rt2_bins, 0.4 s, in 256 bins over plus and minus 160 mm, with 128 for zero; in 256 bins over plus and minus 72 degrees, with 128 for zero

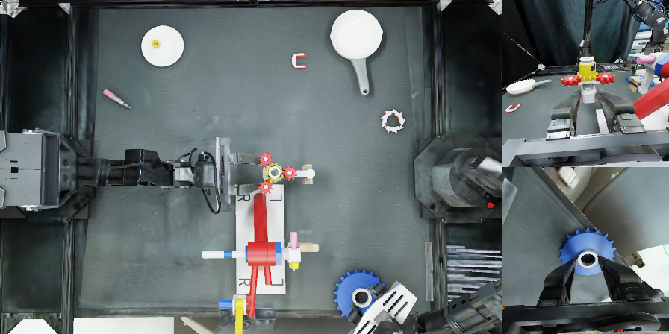R -272 -248 25, 0 0 -100, -71 70 0, 40. L 7 -35 104, 0 -100 1, -100 0 0, 28. Camera -21 -3 832, 6 1 -100, 0 -100 -1

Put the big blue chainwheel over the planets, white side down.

0 129 128 155 128 128 127 109 128 128 128 128 128 128 255
